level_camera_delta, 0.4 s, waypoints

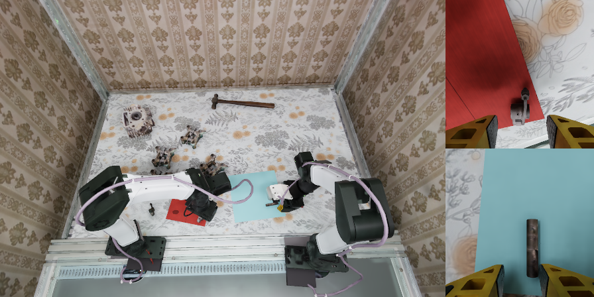R 185 919 321, -48 87 -12, -19 3 98, 27. L -95 901 284, -2 100 -1, 88 1 -48, 38. Camera 946, -2 85 52, 100 3 0

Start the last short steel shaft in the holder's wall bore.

R496514508503503500499 L508524508501499498499
